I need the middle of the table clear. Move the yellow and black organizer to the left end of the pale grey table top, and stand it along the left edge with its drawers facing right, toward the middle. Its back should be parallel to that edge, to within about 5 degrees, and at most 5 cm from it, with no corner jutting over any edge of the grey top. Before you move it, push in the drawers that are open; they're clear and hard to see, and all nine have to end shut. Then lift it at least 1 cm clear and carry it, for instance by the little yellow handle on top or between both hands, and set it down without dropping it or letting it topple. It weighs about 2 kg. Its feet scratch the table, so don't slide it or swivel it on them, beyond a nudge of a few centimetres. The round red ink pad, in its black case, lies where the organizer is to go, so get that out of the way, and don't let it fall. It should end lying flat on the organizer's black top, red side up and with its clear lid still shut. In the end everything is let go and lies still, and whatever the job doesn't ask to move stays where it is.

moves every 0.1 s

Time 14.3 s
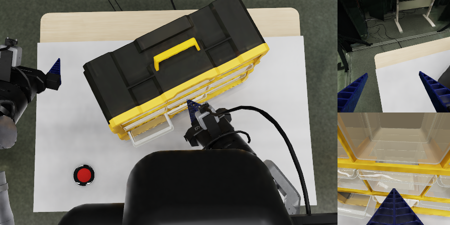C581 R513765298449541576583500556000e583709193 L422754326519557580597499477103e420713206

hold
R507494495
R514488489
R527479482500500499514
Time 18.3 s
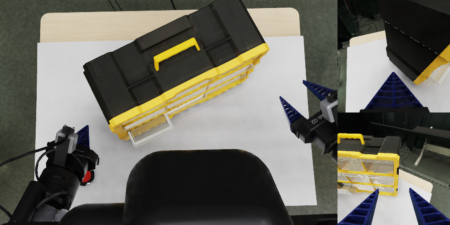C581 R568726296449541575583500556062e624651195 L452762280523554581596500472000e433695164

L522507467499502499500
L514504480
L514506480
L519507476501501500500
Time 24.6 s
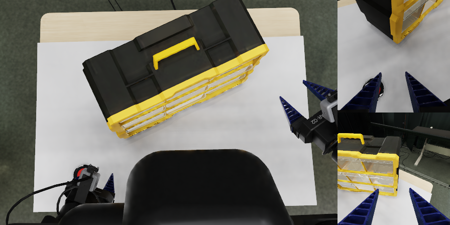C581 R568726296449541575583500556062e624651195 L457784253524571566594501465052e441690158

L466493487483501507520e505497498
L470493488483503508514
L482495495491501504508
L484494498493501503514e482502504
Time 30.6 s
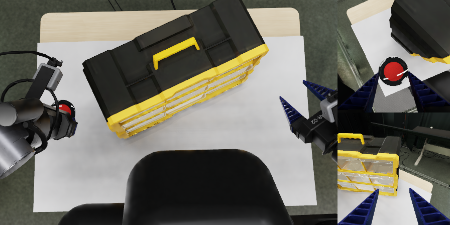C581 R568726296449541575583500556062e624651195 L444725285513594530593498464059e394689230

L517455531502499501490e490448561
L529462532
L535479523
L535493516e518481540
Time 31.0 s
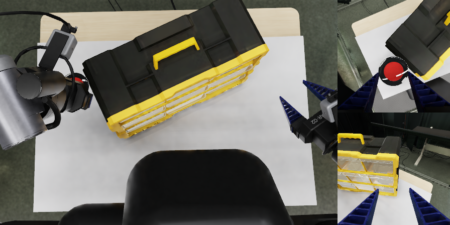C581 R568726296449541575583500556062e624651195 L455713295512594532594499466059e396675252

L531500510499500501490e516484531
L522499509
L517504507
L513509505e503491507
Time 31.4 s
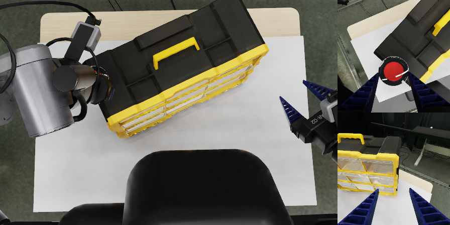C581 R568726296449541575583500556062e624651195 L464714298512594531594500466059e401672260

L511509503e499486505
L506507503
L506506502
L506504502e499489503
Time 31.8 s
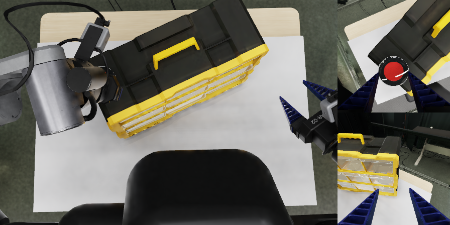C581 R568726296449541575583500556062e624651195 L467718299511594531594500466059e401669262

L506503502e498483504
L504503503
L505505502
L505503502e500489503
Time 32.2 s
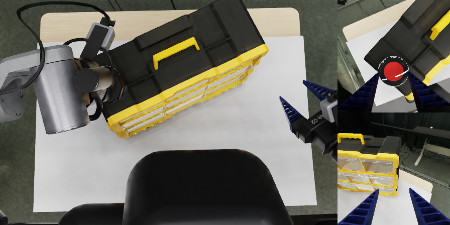C581 R568726296449541575583500556062e624651195 L469720300511594531594500466059e401666263

L503501501e498487502
hold
hold
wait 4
L500503500
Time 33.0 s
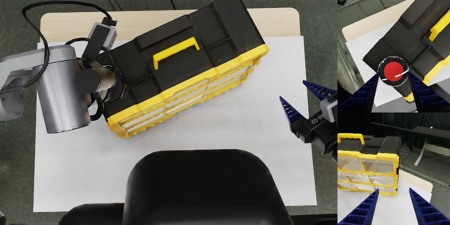C581 R568726296449541575583500556062e624651195 L469720300511594531594500466059e401663264

L500506500
L499508499
L500507499e497493499
L500506499e497491500
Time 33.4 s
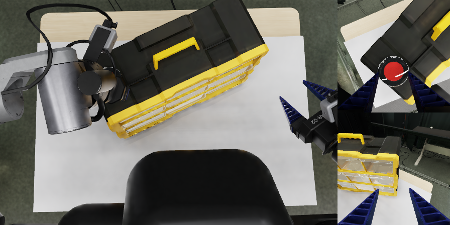C581 R568726296449541575583500556062e624651195 L469722300512594531594500466059e401663263

L499505500
L500503500
hold
L500501500500500500516
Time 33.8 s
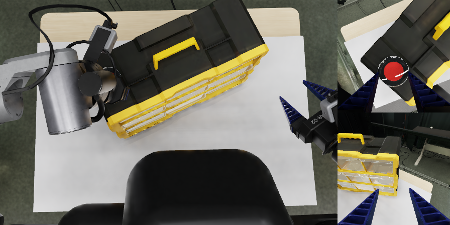C581 R568726296449541575583500556062e624651195 L469723300511594531594500466060e400662263

L500501500500500500516
L500501499500500500513
hold
hold
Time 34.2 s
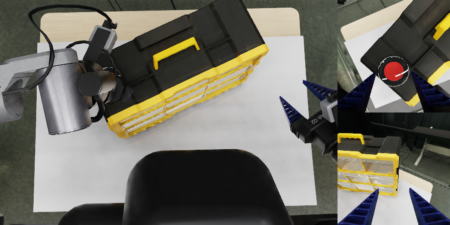C581 R568726296449541575583500556062e624651195 L469723300511594531594500466074e401661263

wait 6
L503489500502502502495
L505478499505505503495
L513472500508510505489
L516473501510512507492
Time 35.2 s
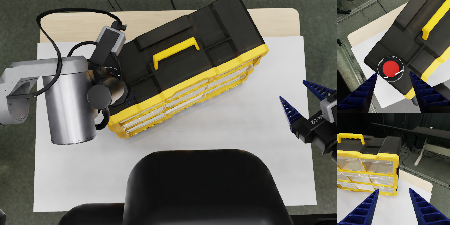C581 R568726296449541575583500556062e624651195 L472715299509592537590508458065e404658267

L520481502511514508491e521477519
L520488503511513508495e522476517
L520493504511513508494
L520495504511514508500
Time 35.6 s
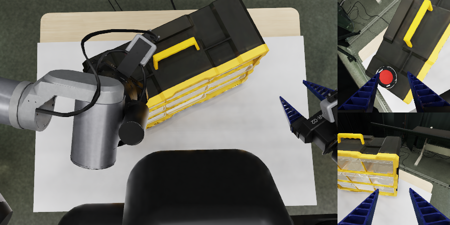C581 R568726296449541575583500556062e624651195 L480711301507586550579526444056e414652275

L520496503510514509494e527484514
L520496503510513509500e528479513
L521496506511513508494
L520498506511513508500
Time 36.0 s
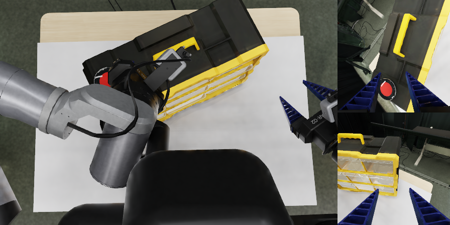C581 R568726296449541575583500556062e624651195 L489710303508579561563543436050e425647280

L520500507511513508493e528485508
L521501508510513509495e529481507
L519502511510512508491
L516504511509510506494
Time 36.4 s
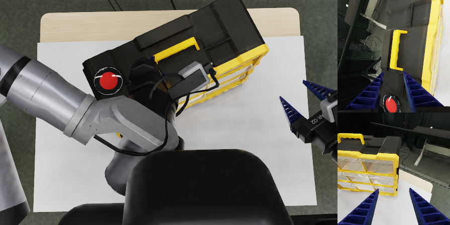C581 R568726296449541575583500556062e624651195 L498711306512570570546559433040e435643282

L512505509506507506500e518489502
L510503508505505505493e517485501
L508501509505505503493
L506502507504504502500
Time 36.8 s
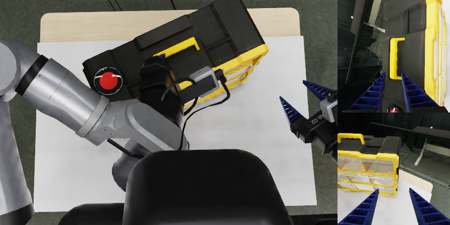C581 R568726296449541575583500556062e624651195 L502713309514566574537566434033e441641283

L505502506503503503500
L505501505503503503500e511489499
L505500505503503502500e511487499
L505500506503503502500
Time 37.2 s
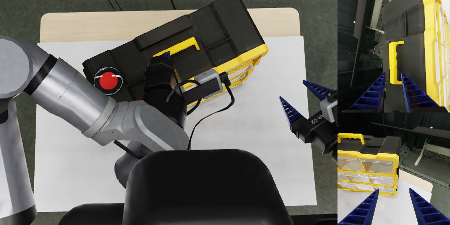C581 R568726296449541575583500556062e624651195 L504714310515564575531569435033e444638283

L504500505
L501499503
L500498502
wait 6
L500503503
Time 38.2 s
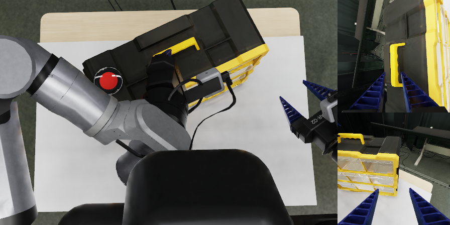C581 R568726296449541575583500556062e624651195 L504713312516563576530570436033e445638283

L500506506
L500509509
L499510510
L499509508
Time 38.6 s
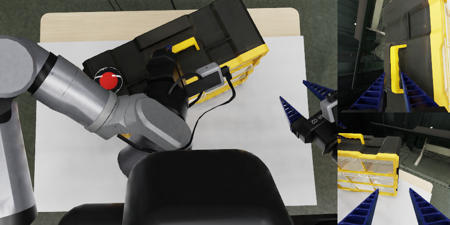C581 R568726296449541575583500556062e624651195 L505716315516563576530570436033e444640283

L499508507
L499507505
L499506504
L499504502
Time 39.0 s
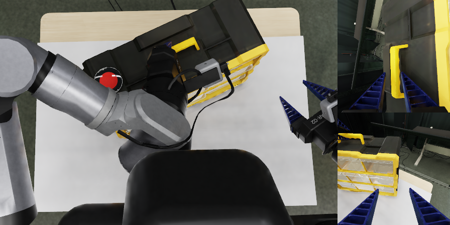C581 R568726296449541575583500556062e624651195 L504718317516563576530570436033e443641283

L499504503
L500506504
L499506505
L499504502
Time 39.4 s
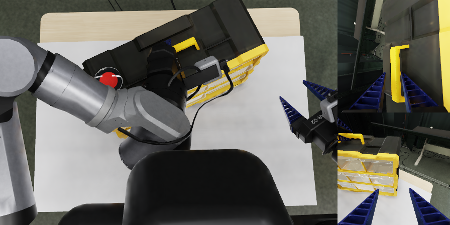C581 R568726296449541575583500556062e624651195 L504720319516563576531570436033e443642283

L500503500e499507501
Le499507501
hold
hold
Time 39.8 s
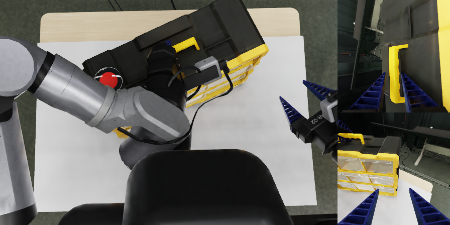C581 R568726296449541575583500556062e624651195 L504721319516563576530570435033e443643283

L500500500501499500492
L500501500501499500492
L501503499500500500487
L500503500500500500491
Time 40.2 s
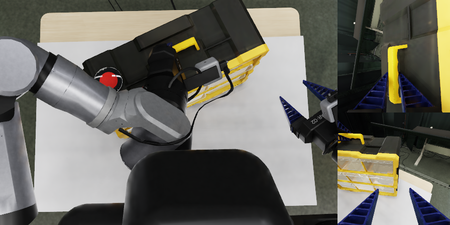C581 R568726296449541575583500556062e624651195 L505721319515563576531570436022e443644283

L499502501500500500478
L499501501500500500479
L499501501500499500480
L499501501500499500480
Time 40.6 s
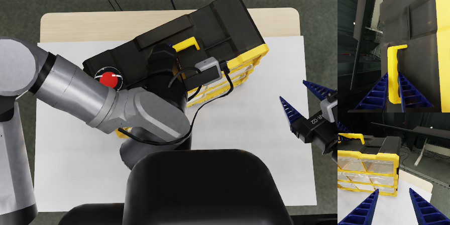C581 R568726296449541575583500556062e624651195 L505721319516563576531570436021e443644283

hold
L499500501
L499498501
L499495501
L499492501e496501500
L500488501e496499500
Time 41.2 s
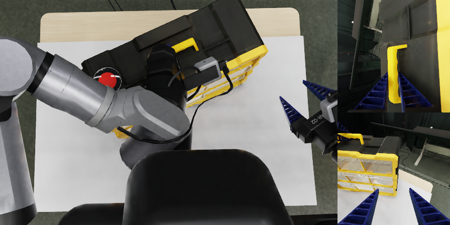C581 R568726296449541575583500556062e624651195 L504721318515565575530569434021e442644283

L501484503
L502479505503500499490
L504475507504500499490
L506474508505500498490
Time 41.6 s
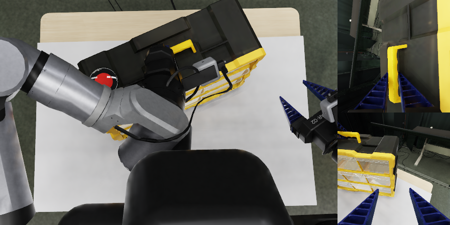C581 R568726296449541575583500556062e624651195 L503719317514566573530568433021e441642283

L507475508505500498490
L505480508504500498490
L504484507504500498490
L504486507504500498490
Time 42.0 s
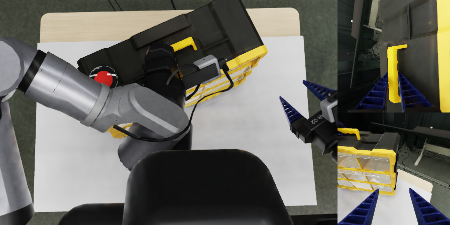C581 R568726296449541575583500556062e624651195 L503717317514566574530568433021e440641283

L505486507504500498490
L505486507504500498490
L505486507504500498490
L504488506504500499490
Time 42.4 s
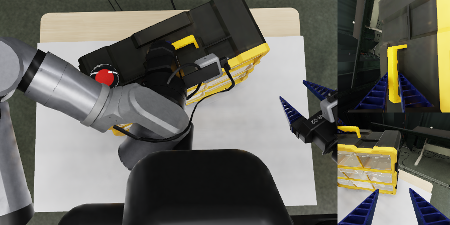C581 R568726296449541575583500556062e624651195 L504714318515564575530569435021e440640283

L502493504
L501497502
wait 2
L499500500500499500490
L496500500500498500490
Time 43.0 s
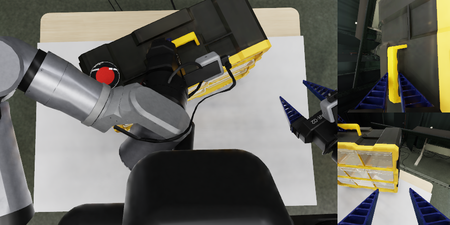C581 R568726296449541575583500556062e624651195 L504713319515563576531570436021e441640283

L490500500500496500490
L486500500500495500490
L482501499500493501490
L479502499499492501490
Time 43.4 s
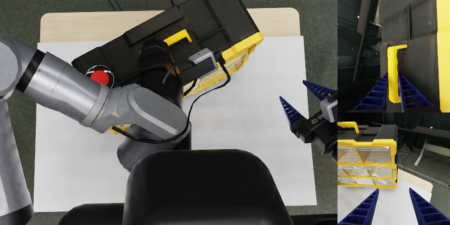C581 R568726296449541575583500556062e624651195 L499712319509563578536571439021e440640283

L476503497499491501490
L474503496499489500490e499494499
L470503496500488500490e500492499
L466502497500488502490
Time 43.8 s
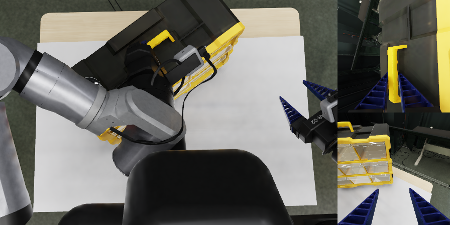C581 R568726296449541575583500556062e624651195 L489713317498563577546569445021e439638282

L463501497500486502490
L462502495500486502490
L464503493499486501490e498490498
L464504491499486502490e500486497
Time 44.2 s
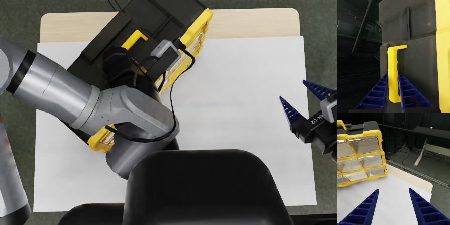C581 R568726296449541575583500556062e624651195 L476713316483563575556569455021e437637282

L464501492500487503490
L463501492500487502490
L462501491499486502490
L461503488499486502490e497489497
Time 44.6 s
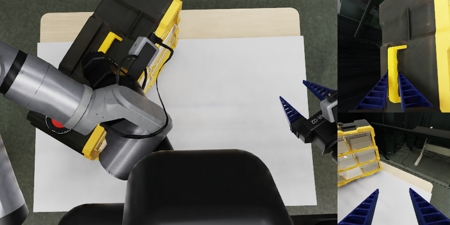C581 R568726296449541575583500556062e624651195 L464713313469563571563569466021e435634281

L461503487499486502490e498486496
L462501488499487503490
L462501487499486503490
L461502485499486503490
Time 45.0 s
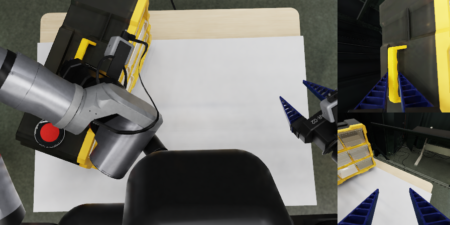C581 R568726296449541575583500556062e624651195 L452713309457563565569569478021e433631279

L460503483498485503490e490496496
L459502482498485503490e490494496
L463501484499487503490
L468501485499489503490
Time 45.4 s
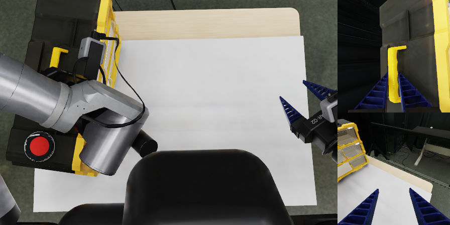C581 R568726296449541575583500556062e624651195 L440714304447563556572569490021e428630278

L477501488498493503490
L479502488498493503490
L479502487498493503490
L478501487498493503490
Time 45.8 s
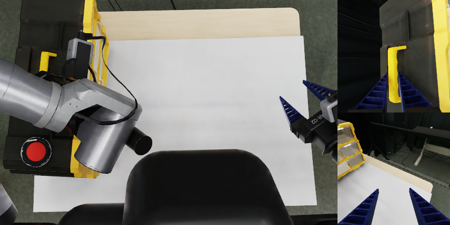C581 R568726296449541575583500556062e624651195 L435714301443564552573569496021e426630277

L479501488498494504490
L483502489498495503490e498498499
L484502490498496503490e499498499
L486501491498496503490
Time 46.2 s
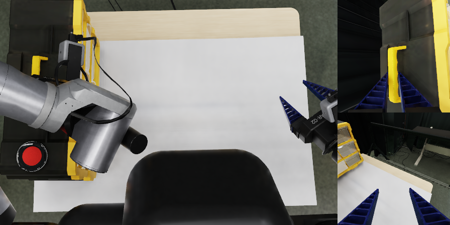C581 R568726296449541575583500556062e624651195 L431714299440564549572569499021e424629276

L487502491498496503490
L487504491498496503490
L486504491498497503490
L488503492498497503490
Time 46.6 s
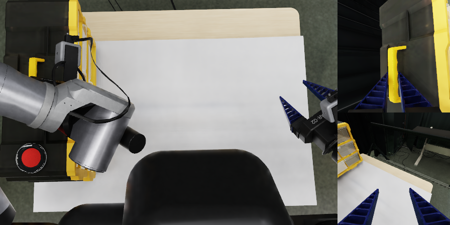C581 R568726296449541575583500556062e624651195 L430715299439563548572569501021e424630276

L490502493498498503490
L491502493498498503490
L491502493498498503490
L491501493498498503490
L491501493498499503490
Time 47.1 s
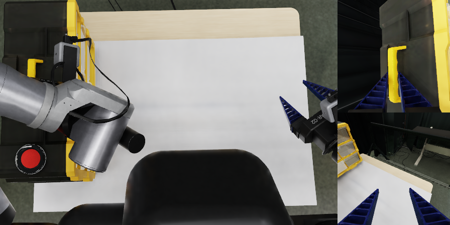C581 R568726296449541575583500556062e624651195 L429715298438563547572570501021e424630276

L493501495498499502490
L496500497
L498500499
hold
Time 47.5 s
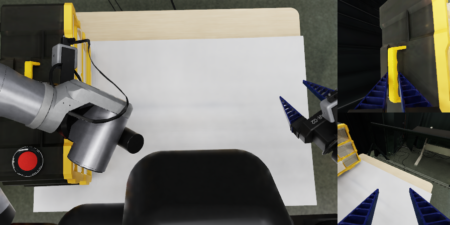C581 R568726296449541575583500556062e624651195 L427715297437563545571571501021e424630276

L504504500
L507508500
L508508499
L507507500
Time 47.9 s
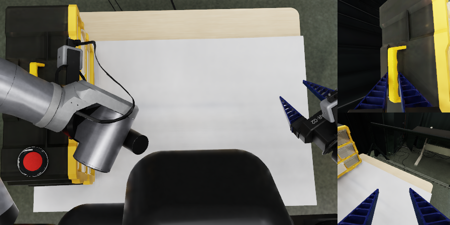C581 R568726296449541575583500556062e624651195 L430718297437563545571571501021e426632278

L506506500
L505505500
L504503500
L503504500
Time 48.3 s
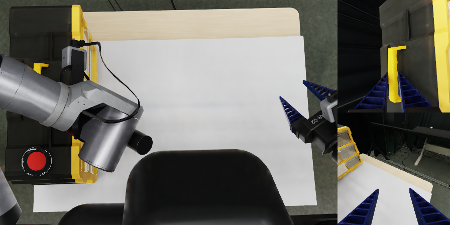C581 R568726296449541575583500556062e624651195 L431719297436562545571571501021e429634279

L502505499e506500502
L502506499e506500502
L502506499
L502506499
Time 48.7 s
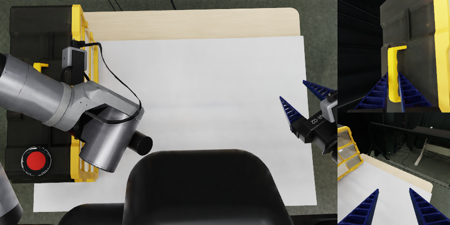C581 R568726296449541575583500556062e624651195 L430720297436562546570572502021e430634279

L503506499
L504505499
L504505498
L504505498
L504505498
L504505498
L503505498
L499503500
L494502502
